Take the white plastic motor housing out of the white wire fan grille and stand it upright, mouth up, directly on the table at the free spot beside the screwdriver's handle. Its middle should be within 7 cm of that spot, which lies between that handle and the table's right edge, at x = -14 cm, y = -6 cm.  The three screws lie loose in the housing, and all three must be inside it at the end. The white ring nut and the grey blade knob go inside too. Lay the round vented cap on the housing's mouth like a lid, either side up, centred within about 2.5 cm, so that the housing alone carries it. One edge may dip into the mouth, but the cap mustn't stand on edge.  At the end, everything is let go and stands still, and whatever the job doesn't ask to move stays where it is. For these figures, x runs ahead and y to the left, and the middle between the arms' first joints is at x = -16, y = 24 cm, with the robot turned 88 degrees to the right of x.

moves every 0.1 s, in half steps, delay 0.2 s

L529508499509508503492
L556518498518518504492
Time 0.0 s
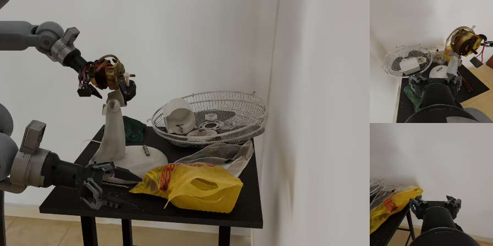C522 R481610426596528498499498400102e319601433 L442606570574558466458501409102e299560600

L559514499518518503494e585496598
L556520503518516504490e592480598
L559524501523520507492
L551516500518516504494
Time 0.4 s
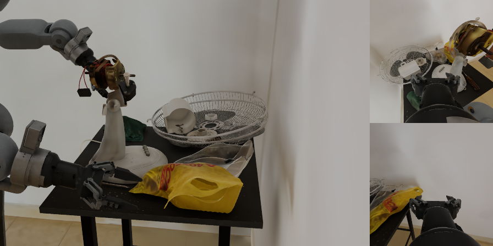C522 R481610426596528498499498400102e319601433 L453610570568565465447511416093e313561614

L551516502519514506490
L559524501525518511491e635430588
L549514503519514506493e611424573
L547520508522514508490
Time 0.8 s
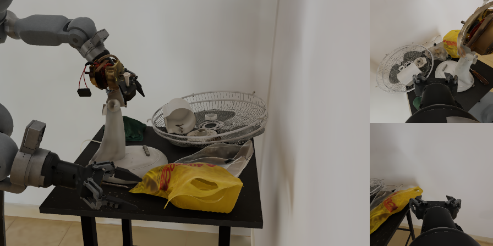C522 R481610426596528498499498400102e319601433 L465613570560573468436520426081e335553629

L554528503525518513492
L569520511532520513486e685350535
L564524515533520516490
L559524518533518516486
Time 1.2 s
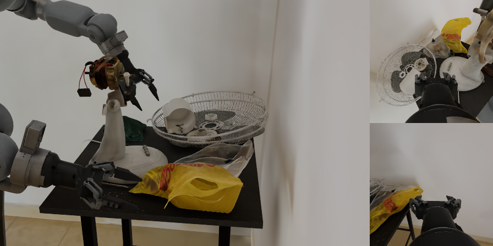C522 R481610426596528498499498400102e319601433 L476616570551582474426526438070e366529638

L561520526537516515490
L552524516534514518486e657374391
L552518512532514519490e640402377
L552516518534514518486
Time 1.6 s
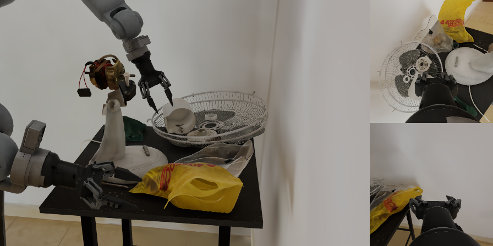C522 R481610426596528498499498400102e319601433 L487620571538592487416528454054e402496626

L546518518534512520490
L546514512534510520486e594468365
L548510511532508519490e587476355
L544510517534508518493
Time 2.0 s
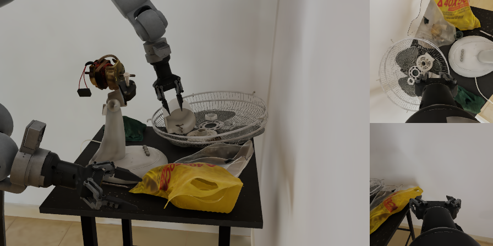C522 R481610426596528498499498400102e319601433 L495624573523597507408524469039e425485602

L540510520534508518500
L537510515532506521500
L535506516530504520500e545536363
L529502511520502510500e527522398
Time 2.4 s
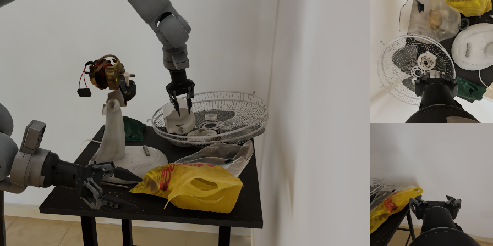C522 R481610426596528498499498400102e319601433 L501626575508596528403515479032e438485576

L528500514520504508500
L516504516519502513500
L517506507518502511500
L517500507513502506500
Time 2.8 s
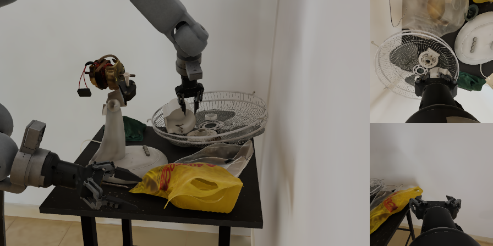C522 R481610426596528498499498400102e319601433 L505627577500591541402507483032e444492558

L515500508515502508500
L514502510518502511500
L516506505519502513500
L517502507513500508500
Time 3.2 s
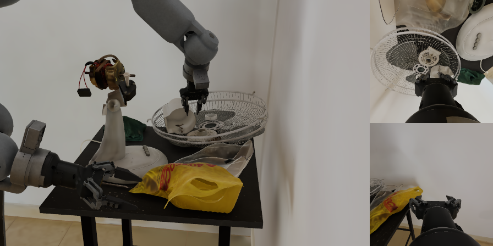C522 R481610426596528498499498400102e319601433 L506627578494586551401502485032e446501549

L516500503506500500500
L509498501
hold
hold
